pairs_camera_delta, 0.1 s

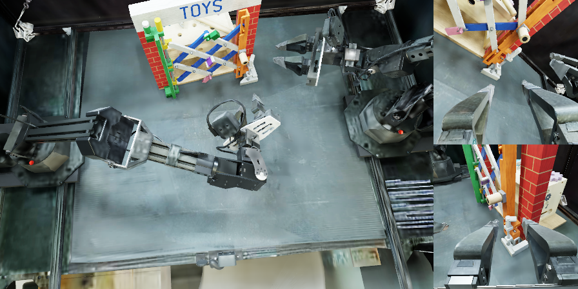R 158 -234 771, -96 -18 23, 25 -91 33, 31. L 84 -108 777, -2 -84 54, 68 -41 -61, 35. Camera 818, -1 -32 -95

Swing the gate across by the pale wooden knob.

R: position x=+2 y=-3 z=+2 rotation rx=-0.7 ry=+0.4 rz=+0.9 grip=-1 | L: position x=+0 y=+0 z=+0 rotation rx=+0.0 ry=-0.1 rz=+0.1 grip=+1
